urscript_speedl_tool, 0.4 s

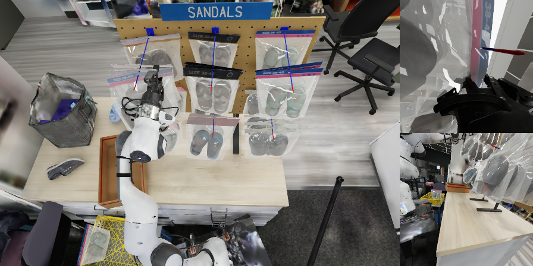R -200 649 642, 10 -9 99, -11 -99 -8, 40. Camera 1447, -6 87 49, 100 6 0

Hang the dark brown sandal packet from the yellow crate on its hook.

speedl(in_tool([0.002, -0.004, 0.024, 0.00, 0.00, 0.00]), a=5)
rq_move(254)
